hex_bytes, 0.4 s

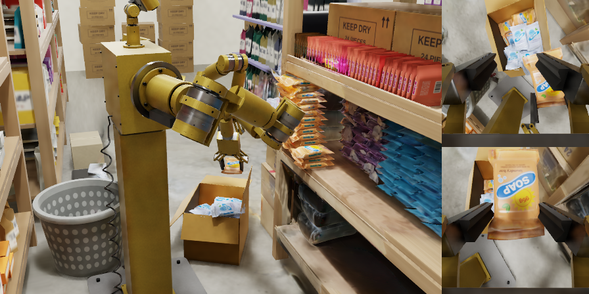R 49 764 1836, 10 83 55, 98 0 -18, 68. L 26 683 1952, -15 96 23, 88 24 -40, 62. Camera 687, 0 34 94, 100 0 0

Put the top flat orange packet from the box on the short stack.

792AAB4BD8197DF7F6B518008008008008008004C9
